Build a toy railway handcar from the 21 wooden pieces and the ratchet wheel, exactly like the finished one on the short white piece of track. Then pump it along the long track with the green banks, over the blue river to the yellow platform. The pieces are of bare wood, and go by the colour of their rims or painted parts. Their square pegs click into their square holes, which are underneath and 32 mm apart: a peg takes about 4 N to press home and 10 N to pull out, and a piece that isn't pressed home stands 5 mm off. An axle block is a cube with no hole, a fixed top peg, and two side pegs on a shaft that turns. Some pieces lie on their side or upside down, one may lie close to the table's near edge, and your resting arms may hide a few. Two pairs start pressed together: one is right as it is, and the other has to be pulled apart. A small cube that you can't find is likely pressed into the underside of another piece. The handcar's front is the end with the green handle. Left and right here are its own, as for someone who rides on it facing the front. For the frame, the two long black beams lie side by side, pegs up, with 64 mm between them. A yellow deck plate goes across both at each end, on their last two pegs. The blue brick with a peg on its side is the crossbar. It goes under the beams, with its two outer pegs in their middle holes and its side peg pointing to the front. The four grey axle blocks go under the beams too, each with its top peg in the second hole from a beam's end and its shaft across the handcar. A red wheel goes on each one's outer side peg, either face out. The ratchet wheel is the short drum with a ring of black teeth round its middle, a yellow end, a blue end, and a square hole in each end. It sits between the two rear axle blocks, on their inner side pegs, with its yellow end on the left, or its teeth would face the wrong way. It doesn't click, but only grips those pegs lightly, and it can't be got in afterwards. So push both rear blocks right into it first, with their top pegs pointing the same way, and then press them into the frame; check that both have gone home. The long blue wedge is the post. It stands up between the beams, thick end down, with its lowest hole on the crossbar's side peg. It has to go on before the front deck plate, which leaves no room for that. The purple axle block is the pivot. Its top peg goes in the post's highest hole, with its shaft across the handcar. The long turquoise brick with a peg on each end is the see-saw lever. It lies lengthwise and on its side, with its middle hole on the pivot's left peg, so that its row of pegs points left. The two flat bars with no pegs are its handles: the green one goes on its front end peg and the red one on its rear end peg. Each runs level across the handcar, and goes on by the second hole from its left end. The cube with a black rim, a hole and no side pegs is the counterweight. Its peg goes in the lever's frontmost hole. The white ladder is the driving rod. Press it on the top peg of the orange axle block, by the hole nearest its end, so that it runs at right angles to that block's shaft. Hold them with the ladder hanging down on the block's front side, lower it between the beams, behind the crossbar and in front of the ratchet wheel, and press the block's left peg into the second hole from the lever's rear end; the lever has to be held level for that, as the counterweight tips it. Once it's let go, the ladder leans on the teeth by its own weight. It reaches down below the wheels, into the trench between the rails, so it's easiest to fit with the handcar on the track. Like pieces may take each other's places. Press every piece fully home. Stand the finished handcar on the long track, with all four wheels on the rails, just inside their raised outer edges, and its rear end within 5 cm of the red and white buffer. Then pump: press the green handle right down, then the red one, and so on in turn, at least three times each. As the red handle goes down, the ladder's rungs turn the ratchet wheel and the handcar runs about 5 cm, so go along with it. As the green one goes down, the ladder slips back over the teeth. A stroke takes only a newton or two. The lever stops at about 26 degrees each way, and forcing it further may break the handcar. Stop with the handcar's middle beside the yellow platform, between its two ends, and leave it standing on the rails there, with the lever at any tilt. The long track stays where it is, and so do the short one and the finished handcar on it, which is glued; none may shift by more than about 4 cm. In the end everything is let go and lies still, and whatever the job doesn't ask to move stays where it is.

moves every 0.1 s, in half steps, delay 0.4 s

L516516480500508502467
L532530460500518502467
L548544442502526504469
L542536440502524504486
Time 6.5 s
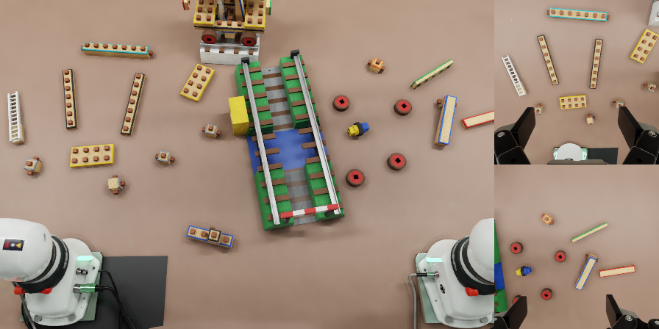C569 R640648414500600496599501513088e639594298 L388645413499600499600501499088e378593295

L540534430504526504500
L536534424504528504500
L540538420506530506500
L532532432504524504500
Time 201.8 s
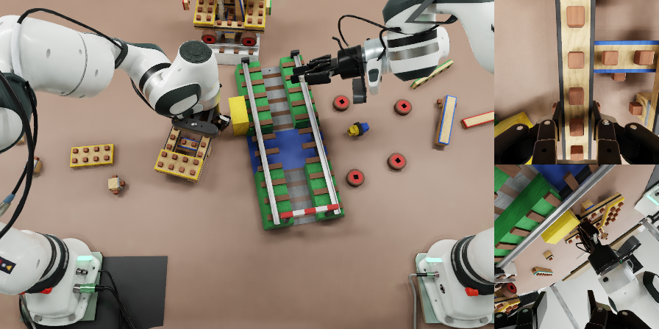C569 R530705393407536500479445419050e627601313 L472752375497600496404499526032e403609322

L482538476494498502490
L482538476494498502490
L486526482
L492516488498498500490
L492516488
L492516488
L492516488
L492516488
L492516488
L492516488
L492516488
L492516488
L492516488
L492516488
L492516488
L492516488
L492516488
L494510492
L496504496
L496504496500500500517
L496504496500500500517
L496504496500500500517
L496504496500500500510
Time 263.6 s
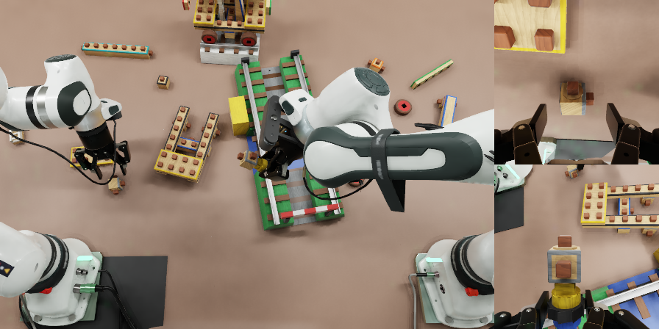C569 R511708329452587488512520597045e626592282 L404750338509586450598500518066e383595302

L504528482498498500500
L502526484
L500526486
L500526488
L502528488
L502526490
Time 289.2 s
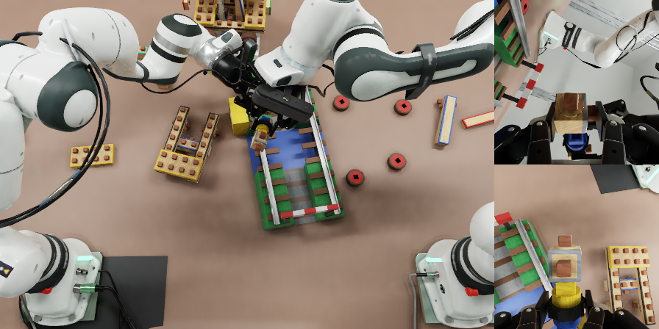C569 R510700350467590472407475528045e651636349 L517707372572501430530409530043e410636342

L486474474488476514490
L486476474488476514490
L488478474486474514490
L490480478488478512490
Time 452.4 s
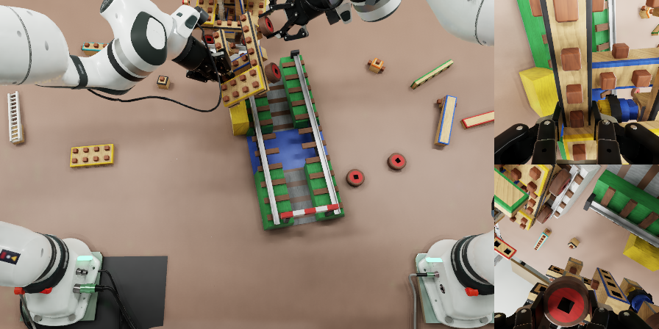C569 R512693422419558495538546419052e620612328 L489713395562579499579438499032e393601312

R498494500 L494504500
R498494500 L494502500
R498494500 L494502502
R498496502 L496502502
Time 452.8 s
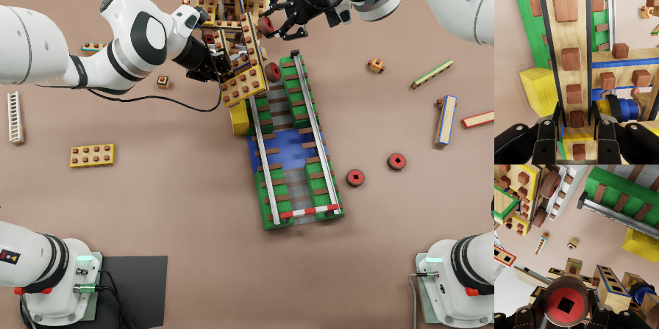C569 R512693423419558495533539414052e619613328 L489713395562579499579438500032e393601312

L496502502
L496502502
hold
hold
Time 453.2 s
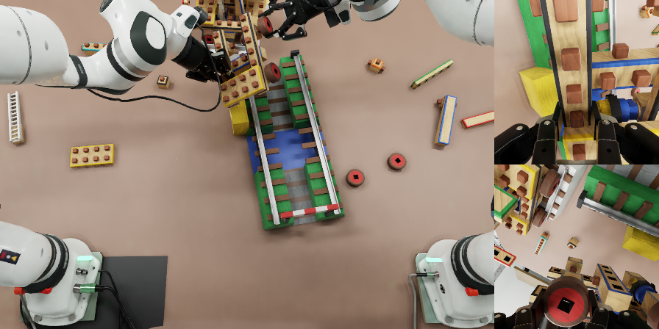C569 R511693422419558495533538414052e619613328 L489713395562579499579438500032e393601312

R504500502
R508500504
R508500504 L496504500
R508500504 L496504500
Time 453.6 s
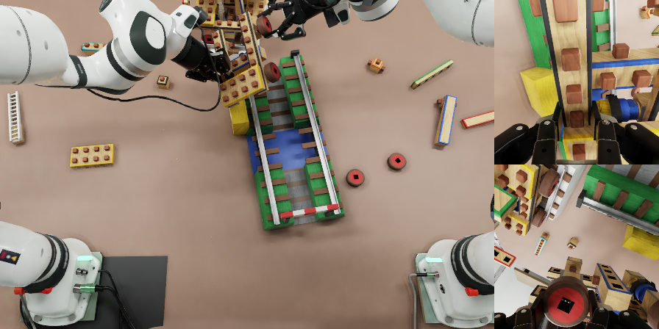C569 R510693422419559495533537413052e618613328 L488713395562579499579438500032e393601312

R508500504 L496504500
R508500504 L496504500
R508500504 L496504500
R508500504 L496504500
R508500504 L496504500
R508500504 L496504500
R506500502 L498504500
R506500502
R504498500
R498498494
R492498488 L502496504
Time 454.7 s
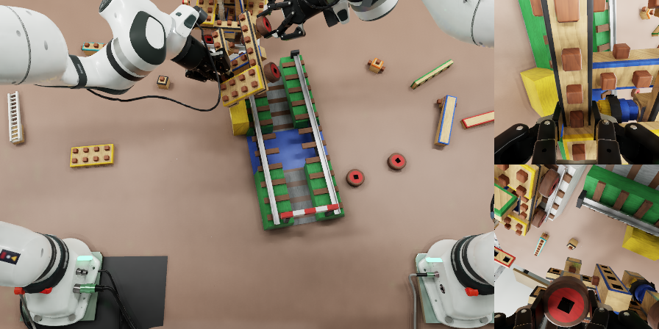C569 R510693422420559495533538413052e618613328 L488713396562579499579438500032e393600312

R490498486 L500496506
R492498486 L500496506
R494498488 L500496506
R496500490 L500496506
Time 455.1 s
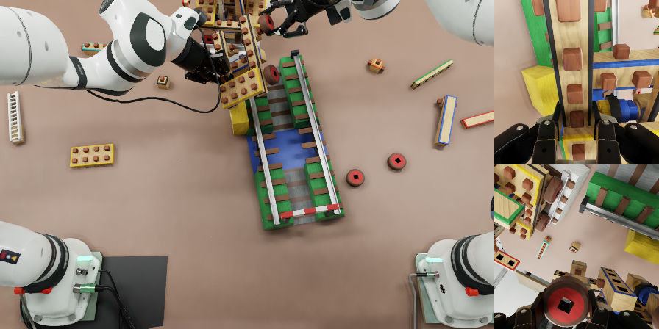C569 R512693424420560497532538413052e619613328 L488714395561579499579439500032e393600312

R500500494 L500496506
R502502496 L502496504
L502496504
L502496502
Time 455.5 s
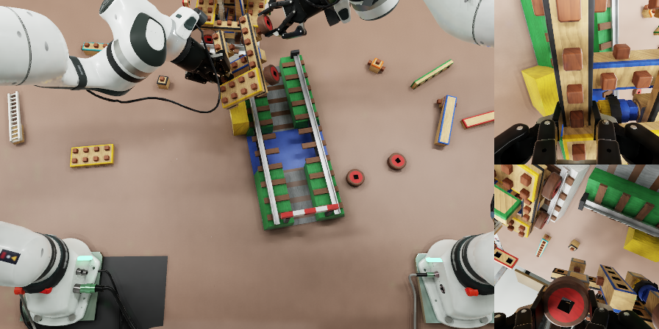C569 R511692423420559496533538413052e618613328 L488714395561579499579439500032e393600312

hold
hold
hold
hold
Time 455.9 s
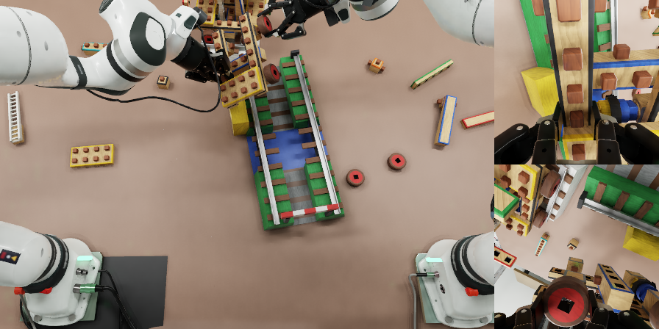C569 R511692423420559495533538413052e618612328 L488713395561579499579439500032e393600312

hold
hold
hold
hold
hold
hold
hold
R500498498
hold
hold
R498498498
R498498498
R498498498
hold
R498498498
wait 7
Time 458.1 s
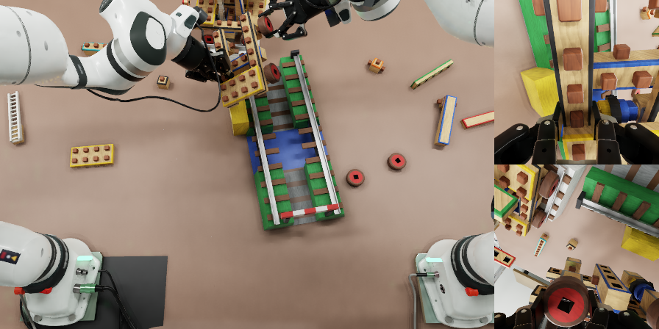C569 R511692422420560495533537413052e619612327 L488713395561579499579439500032e393600312

hold
R500500500502500502490
R500502500504498502490
hold
R500502500506496502490
R500502502506496502490
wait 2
R500502502
R498502502
hold
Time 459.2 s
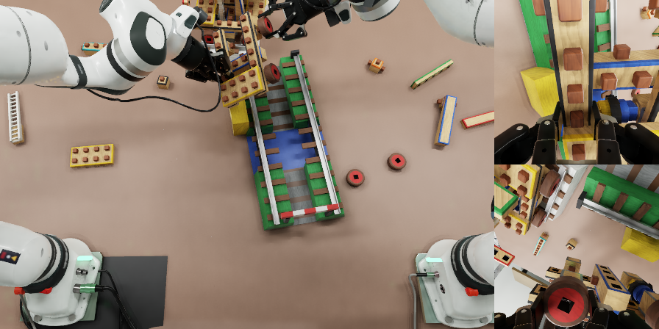C569 R511692422420560495535539415052e619612327 L488713395561579499579439500032e393600312

R496502502
R496502502
R494504502
R494504502
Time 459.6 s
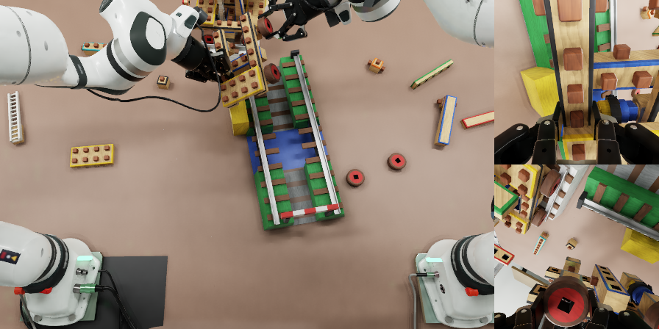C569 R511693422420559495535540415052e619612327 L488713395561579499579439500032e393600312

R492504502
R492506502
R492506502
R492506502
R492504502
R492504502
R492504502
R492504502
R494504502
R494502502
R496502504
R496500504
